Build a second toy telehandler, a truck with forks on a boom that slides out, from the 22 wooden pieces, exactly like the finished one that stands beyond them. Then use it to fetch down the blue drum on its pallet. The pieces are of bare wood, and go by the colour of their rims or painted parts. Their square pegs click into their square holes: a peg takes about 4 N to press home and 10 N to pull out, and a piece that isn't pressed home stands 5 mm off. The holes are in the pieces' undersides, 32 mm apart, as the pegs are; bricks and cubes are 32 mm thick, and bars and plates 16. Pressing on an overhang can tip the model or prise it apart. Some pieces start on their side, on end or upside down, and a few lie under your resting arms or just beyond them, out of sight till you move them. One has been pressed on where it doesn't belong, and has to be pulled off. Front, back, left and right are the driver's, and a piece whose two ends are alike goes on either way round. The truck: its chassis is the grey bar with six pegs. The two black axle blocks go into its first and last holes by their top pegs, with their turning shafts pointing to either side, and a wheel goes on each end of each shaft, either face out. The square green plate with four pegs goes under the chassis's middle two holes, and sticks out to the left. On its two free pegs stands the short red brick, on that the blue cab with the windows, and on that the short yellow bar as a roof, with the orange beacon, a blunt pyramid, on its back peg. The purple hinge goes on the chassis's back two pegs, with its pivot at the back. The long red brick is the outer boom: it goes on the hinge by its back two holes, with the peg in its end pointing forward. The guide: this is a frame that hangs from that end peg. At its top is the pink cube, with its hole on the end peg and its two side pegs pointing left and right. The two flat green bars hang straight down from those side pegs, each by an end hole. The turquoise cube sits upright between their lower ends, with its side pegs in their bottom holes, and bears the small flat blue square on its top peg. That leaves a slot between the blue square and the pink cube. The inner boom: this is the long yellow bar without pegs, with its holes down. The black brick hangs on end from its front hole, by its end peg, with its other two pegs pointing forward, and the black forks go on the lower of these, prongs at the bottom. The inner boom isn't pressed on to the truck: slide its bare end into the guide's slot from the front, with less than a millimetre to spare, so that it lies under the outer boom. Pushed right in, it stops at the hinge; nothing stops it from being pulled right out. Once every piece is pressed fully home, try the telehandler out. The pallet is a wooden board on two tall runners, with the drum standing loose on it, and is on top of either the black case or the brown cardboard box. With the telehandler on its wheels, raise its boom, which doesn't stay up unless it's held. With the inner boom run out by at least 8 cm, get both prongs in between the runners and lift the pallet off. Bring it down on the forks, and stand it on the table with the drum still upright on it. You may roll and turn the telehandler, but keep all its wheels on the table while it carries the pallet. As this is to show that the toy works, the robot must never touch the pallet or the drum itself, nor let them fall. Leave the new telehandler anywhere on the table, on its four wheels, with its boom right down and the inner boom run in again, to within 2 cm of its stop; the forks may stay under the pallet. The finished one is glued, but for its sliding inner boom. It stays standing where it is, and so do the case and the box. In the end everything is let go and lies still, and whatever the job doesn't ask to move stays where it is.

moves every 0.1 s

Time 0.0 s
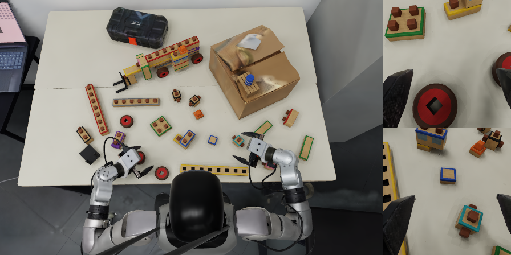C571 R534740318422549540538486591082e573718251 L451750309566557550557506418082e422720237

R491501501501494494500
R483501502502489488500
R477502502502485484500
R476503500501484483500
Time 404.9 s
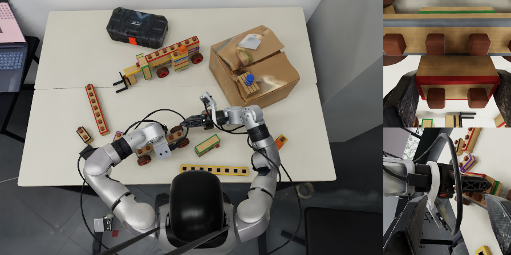C571 R485720331404527498522584549057e550705296 L459748328489597523410500456063e428691287

L499504499
L499502499
hold
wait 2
L500507498498500500490
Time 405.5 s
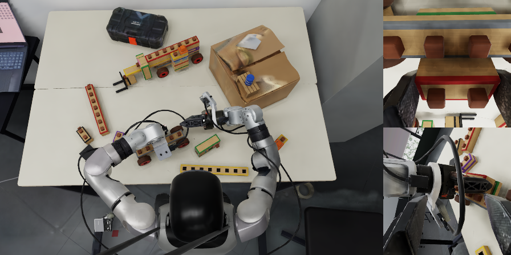C571 R485720331404527498522584549057e550705296 L459748328489597522410499457063e428691287

L500512496
L500511496498500500490
L500511493496500500490
L499512491495500501490
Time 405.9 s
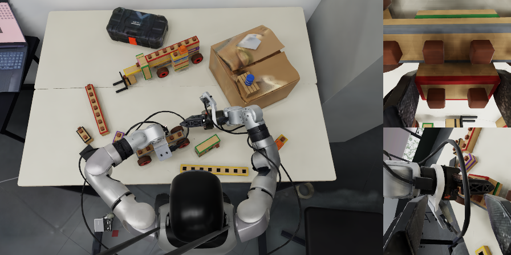C571 R485720331404527498522584549057e550705296 L459750328489597522410499457063e428692287

L499511491495501501490
L499509492496501501490
L500509492496501500490
L499509492496501500490
L499509493496501500490
L500503497499500500490
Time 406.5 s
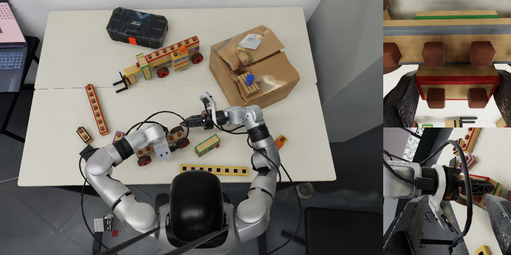C571 R485720331404527498522584549057e550705296 L459750328489597522410499457063e428692287

L501498502501500500490
L501498501
L500499501
hold
hold
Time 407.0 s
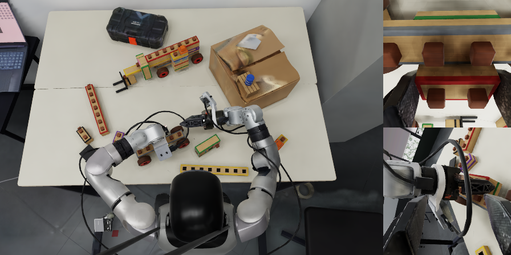C571 R485720331404527498522584549057e550705296 L459750328488597522410499457063e428692287

L501500500500500500516
L501500500500500500516
L500500500500500500513
hold
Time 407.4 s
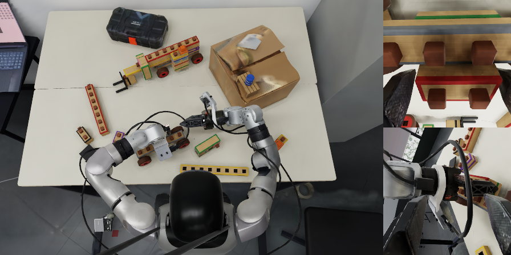C571 R485720331404527498522584549057e551705296 L460750328488597522409499458077e428692287

hold
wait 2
R514497499502501499500 L500493499
R529493497503501498500 L501486497
R537490494504501497500 L503480497
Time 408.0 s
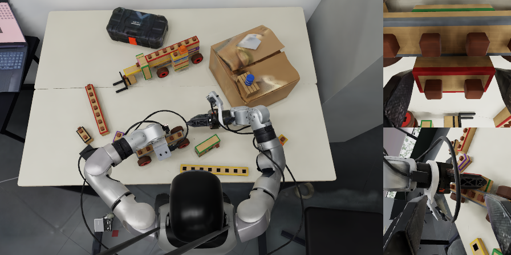C571 R492719332404529501526582551057e555704294 L459748328487597523410498457077e427690286

R537491492504500497500 L501475493500500498500
R537494492505501497500 L495471491499500497500
R538497493506501496500 L492469488498501496500
R539499494506501496500 L485475486498501496500
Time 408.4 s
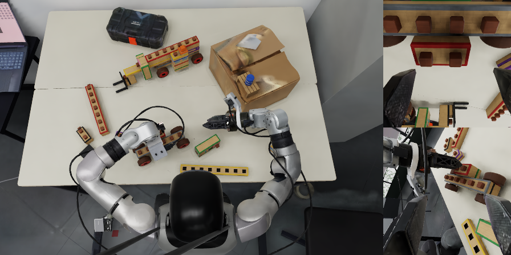C571 R506716329406533504530578556057e564701289 L455738326489597522411500455077e424686282

R539499494507502496500 L477482483499501496500
R539501494506502495500 L472486482499501496500
R539501494506502495500 L472499483500503499500
R539501495507502495500 L472511484500504502500
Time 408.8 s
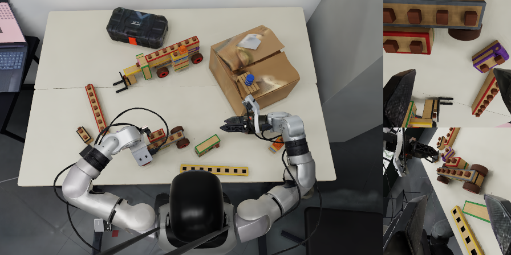C571 R520715327407537509535572561057e571697282 L444734320491597522411502454077e419682272

R540504494507503494500 L470519486500504504500
R527503496505502496500 L479514491500503504500
R527503496505502496500 L491508495500502502500
R533503495506502496500 L499503498
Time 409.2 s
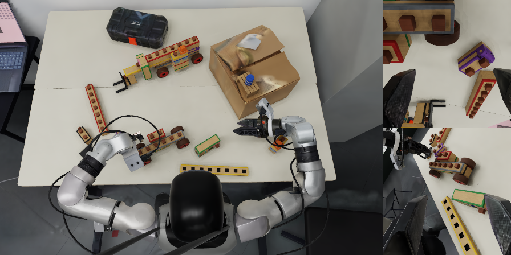C571 R529715326409539513538567564057e574694276 L438738317489597523410500456077e417682267

R542505494508504494500 L499503498
R542505494509504494525 L499502498
R543505494509504493525 L499502498
R543504495510503493513 L499502499
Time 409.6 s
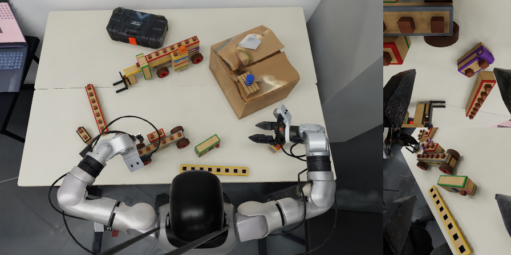C571 R545718322413544521545558568080e578691268 L438738317489597523410500457077e417682267

R543507495510504493500
R544510494510504492500
R544510493510505492500
R542511494511505491500
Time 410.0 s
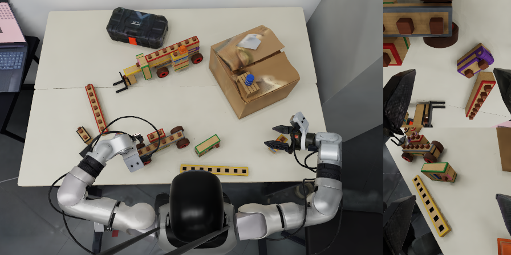C571 R559722320417548529552546571081e579690263 L438738317488597523410499457077e417682267

R542514494512505491500
R540514495513505492500
R538519496513505492500
R536525495512506491500
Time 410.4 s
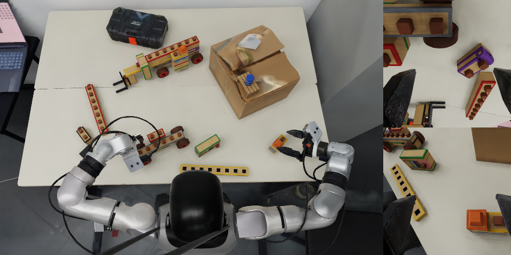C571 R571728318423549540559531575081e580693260 L438738317488597523410499457077e417682267

R535528494511506490500
R531534495510506488500
R526537496510506488500
R522538496509505489500
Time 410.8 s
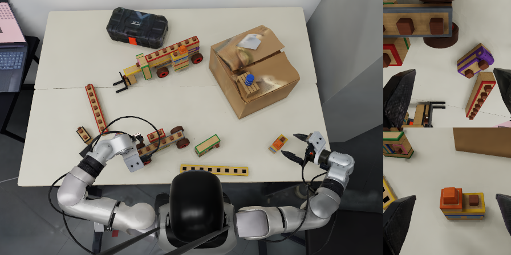C571 R579738318430548552565515574081e579701260 L438738317489597523410499457077e417682267

R517528495505504491500
R511524495502503492500
R506524494500503494500
R503525494500503495500
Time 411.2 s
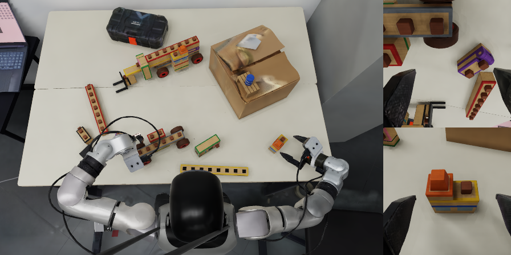C571 R580745319433548557567506574081e578706261 L438738317489597523410499457077e417682267

R504522494500503495500
R504518494500502495500
R504516494499501496500
R505515494498501496500
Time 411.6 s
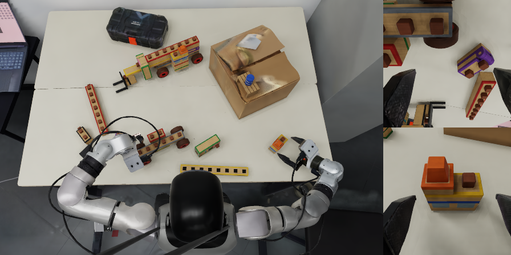C571 R579750319436548560569501573081e577710260 L438738317489597523410499457077e417682267

R505514493498502497500
R504515492498502497500
R504514493498502497500
R504511493498501497500
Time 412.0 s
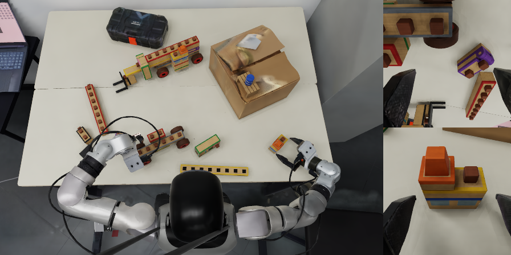C571 R579753319437547561570500572081e576711261 L438738317489597523410499457077e417682267

R505509493497501497500
R505507493497501498500
R505507493496501498500
R504506493497501498500
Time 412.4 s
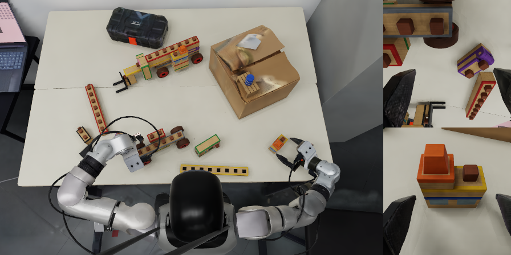C571 R579753319437548562570499571081e576712261 L438738317489597523410499457077e417682267

R504507493496500498500
R503505495497500499500
R503502497
R501503496
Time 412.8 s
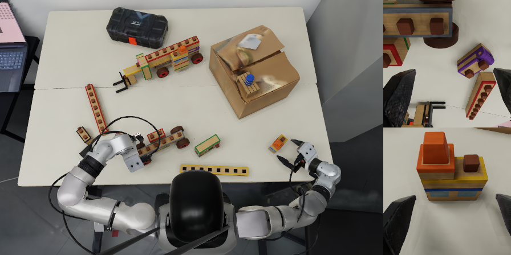C571 R580755318438550561570500571081e576712261 L438738317489597523410499457077e417682267

hold
hold
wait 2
R495503505
R490507510
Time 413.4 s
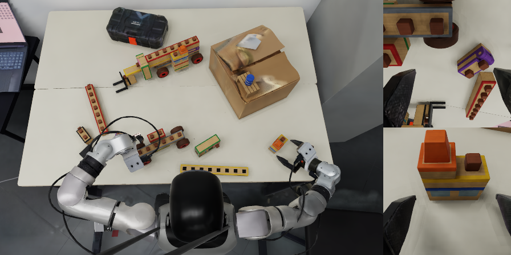C571 R580755318438550561570500571081e575712261 L438738317489597523410499457077e417682267

R487510512
R487511512
R489509509
R492507508
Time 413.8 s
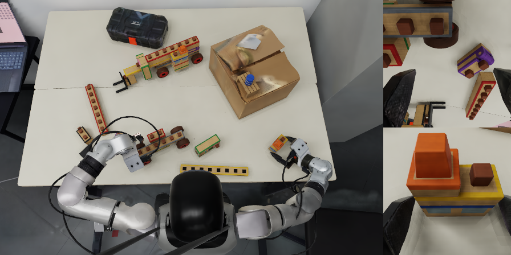C571 R576758322438550560570500571081e574714263 L438738317489597523410499457077e417682267

R495506505
R495504504
R498503502500501499460
R499501501500501500460
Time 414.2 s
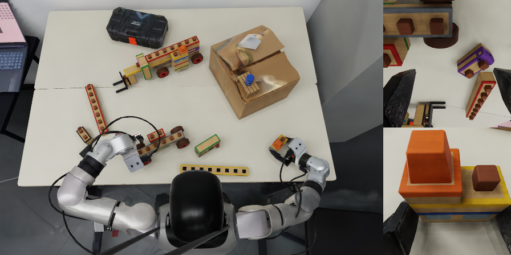C571 R574759323439551561570500571065e574714263 L438738317489597523410499457077e417682267

R499500500500500500460
R500500500500500500460
R500500500500500500460
R500500500500500500460
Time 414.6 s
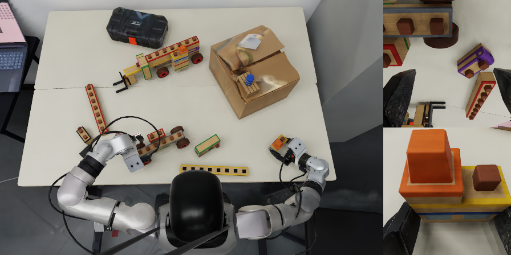C571 R574760323439551561570500571063e574714263 L438738317489597523410499457077e417682266

R502490499 L490495490
R504480497 L480490480
R489474499501501501490 L477488475
R473471504503503502490 L482490477
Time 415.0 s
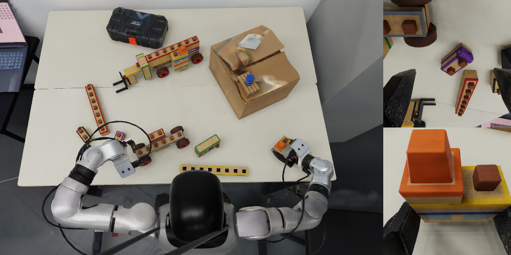C571 R575755321441554560571500570063e577708258 L430735310487596523410499455077e416679259

R462472506503502504490 L486492481
R458472509504503505490 L492495488
R459473510504504504490 L497498495
R458473508503504503490
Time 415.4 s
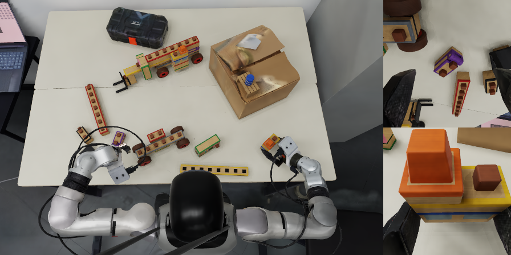C571 R562748321443554562573500568063e580696253 L428734306489597522409499457077e416678254

R457474508503504503490
R457475508503504503490
R457476507503504503490
R458478507503504503490
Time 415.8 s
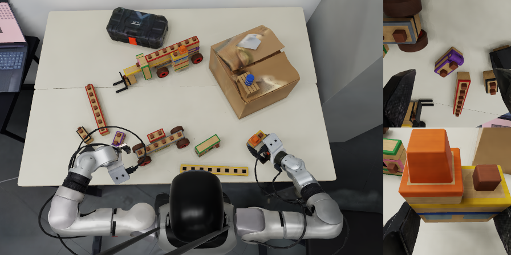C571 R548742322445553565576499565063e580688254 L428734306489597523409499458077e416678254

R458480506502504503490
R458482505501504502490
R458484504501504502490
R458487502500504502490
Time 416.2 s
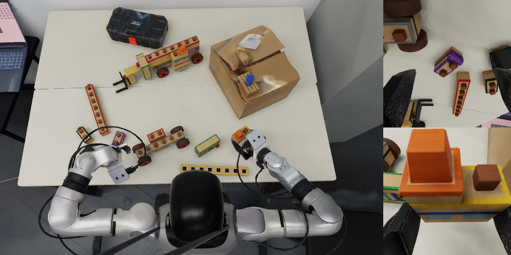C571 R533735325447549569579498561063e580689256 L428734306489597523409499458077e416678254

R459492500498504501490
R459495499497503500490
R459498497497503500490
R460499497497503499490
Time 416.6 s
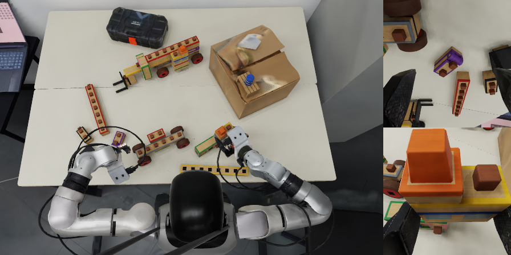C571 R519731326450548572582499558063e578700264 L428734306489597523410499457077e416678254

R460499498497504499490
R460500499497504499490
R461502498497503499490
R462502500498503499490
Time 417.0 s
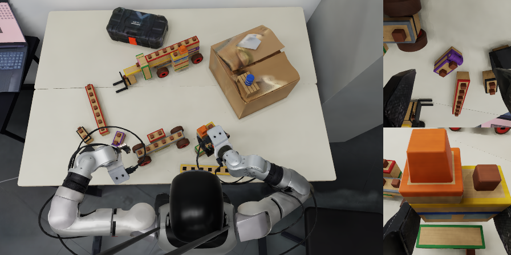C571 R503730326452550572584500555063e569710278 L428734306489597523410499457077e416678254

R462501502499504499490
R461501502499504499490
R461501503500504499490
R461502504500504499490
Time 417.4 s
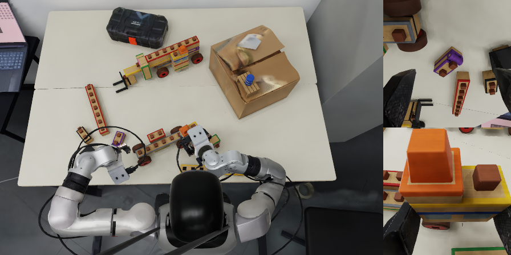C571 R489731327456552573586501552063e554716288 L428734306489597523410499457077e416678254

R461501505501505500490
R461500507502505500490
R461500507502505500490
R463500506502505501490
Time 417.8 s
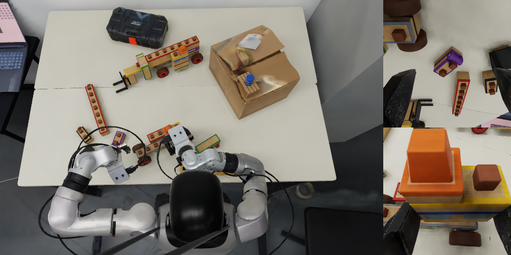C571 R475733327459553575588500548063e540719292 L428734306489597523410499457077e416678254

R474498505502504501490
R479498505503503501490
R479496504503502501490
R477496502502501502490
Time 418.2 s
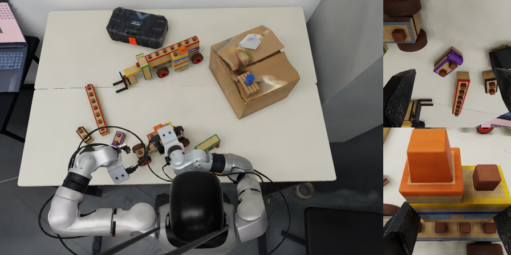C571 R468735329463553576590499544063e531719292 L428734306489597523410499457077e416678254

R481495503502501502490
R484495502502501502490
R485493501503500502490
R485493500503500502490
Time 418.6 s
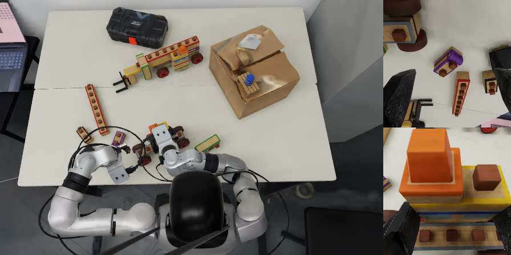C571 R464736329465553577591498542063e527719292 L428734306489597523410499457077e416678254

R485492500503500503490
R485493500502499503490
R486492500502499503490
R489492499502499502490e490501497
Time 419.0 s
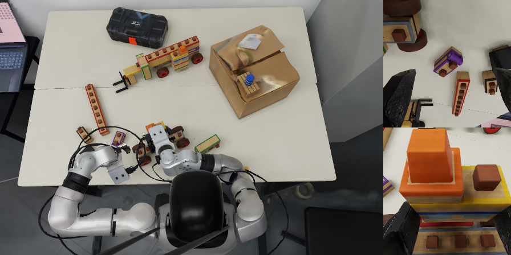C571 R461737330466553577591499541063e524719292 L428734306489597523410499457077e416678254

R491491499502499502490e493502497
R493491499502499502490
R494490500502499503490
R493491498502499503490
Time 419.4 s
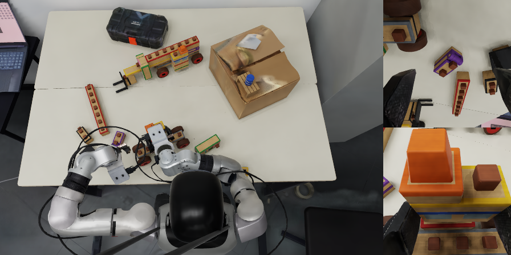C571 R461737330466553577591499541063e523719291 L428734306489597523410499457077e416678254

R494491498502499503490
R495492498502499502490
R496494499
R498497500
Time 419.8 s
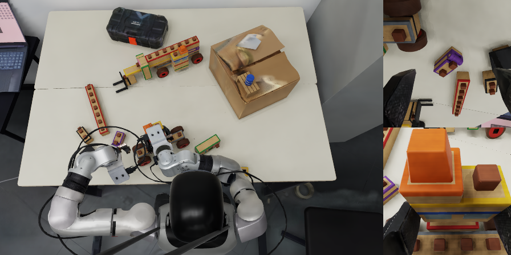C571 R460735330464552578591499542063e522719291 L428734306489597523410499457077e416678254

R499498500
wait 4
R500502498
R500505497
R500508497
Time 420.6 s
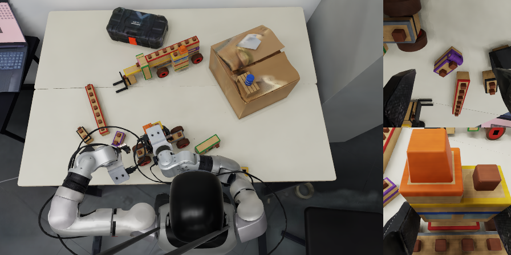C571 R460735329464551578591500542063e522719291 L428734306489597523410499457077e416678254

R500510497
R500508498
R501506499
R501505500
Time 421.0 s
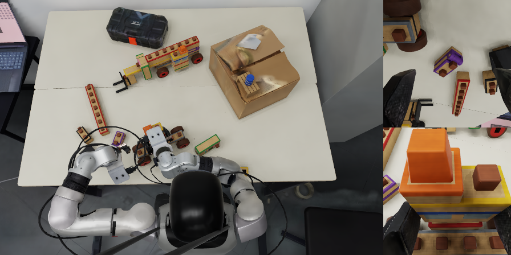C571 R459737329464550578591500542063e523720290 L428734306489597523410499457077e416678254

R501504500
R501504500
R501504500
R501503500
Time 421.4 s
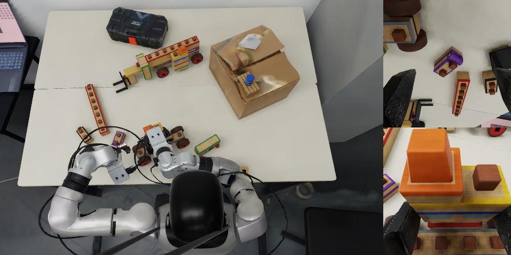C571 R459737329464551578591500542063e523720290 L428734306489597523410499457077e416678254

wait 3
R501501500
R501502499
R501502499
R500502499
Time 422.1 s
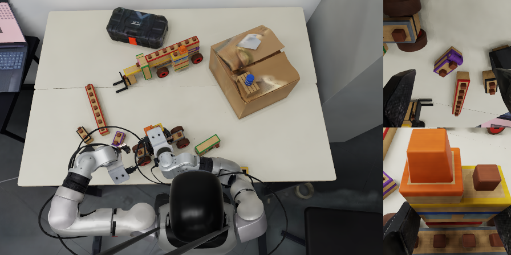C571 R460738329464551578591499542063e523721290 L428734306489597523410499457077e416678254

R499503500
R499505500
R500504500
hold
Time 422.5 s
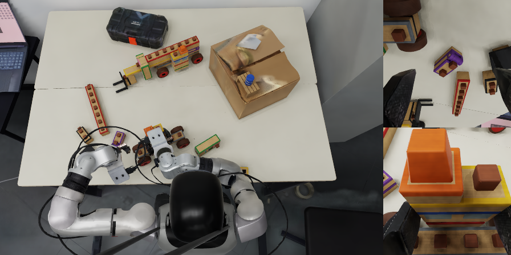C571 R460740329464551578591500542063e523721289 L428734306489597523410499457077e416678254

hold
hold
R501508498498499499490
R503516497497499498490
R503515497497500498490
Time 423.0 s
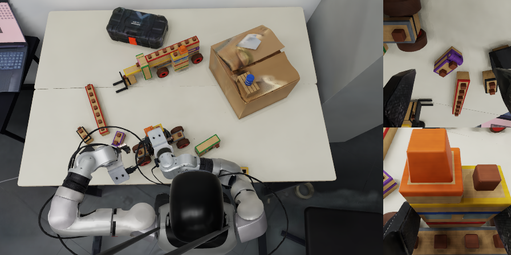C571 R460740329463551578591501542063e523722289 L428734306489597523410499457077e416678254

R504519495496499496490
R506522494494499494490
R506521494494499494490
R506519494495499494490
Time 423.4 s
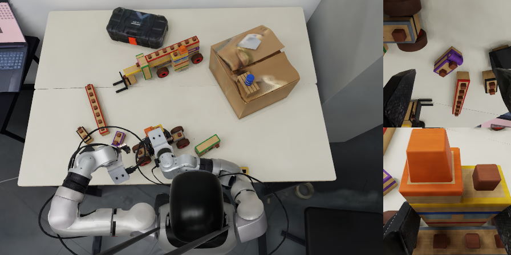C571 R460741329463551578591501542063e523722289 L428734306489597523410499457077e416678254

R505517494495499495490
R505517494495499495490
R505517494495499495490
R502507497498500498490
R499498500501500500490
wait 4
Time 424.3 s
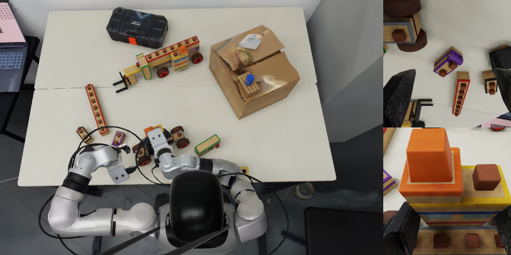C571 R459741329463551578591500542063e523722289 L428734306489597523410499457077e416678254

R500501499500500500516
R501501499500500500516
R501501499500500500513
hold
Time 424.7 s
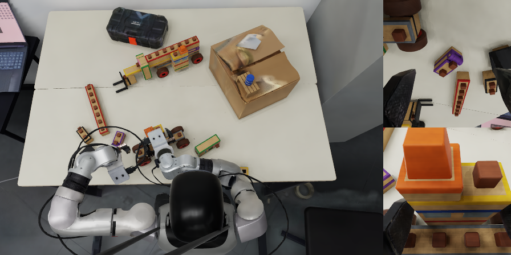C571 R460742328464551578591500542077e523722289 L428734306489597523410499457077e416678254

hold
hold
hold
R503494493 L500502501500493496500
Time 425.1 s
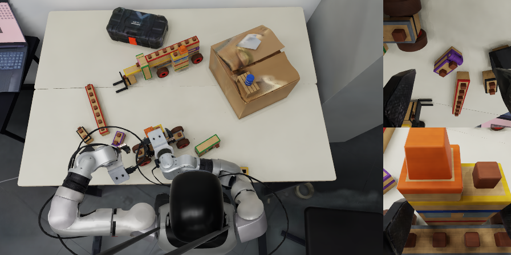C571 R460741328464551578591500542077e524722289 L428734306489597523410500457077e416678254

R507488486 L499504503501486491500
R519488483 L498505504501481488500
R529490485 L498506504501480487500
R536493489498498501500 L499505503501482488500
